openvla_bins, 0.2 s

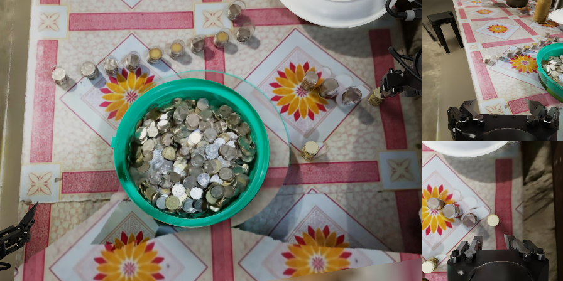R 333 -84 960, -1 15 99, 100 -6 2, 38. L -336 97 883, 21 -57 80, 97 23 -10, 88. Camera 989, 0 -31 -95

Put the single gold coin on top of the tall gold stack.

done
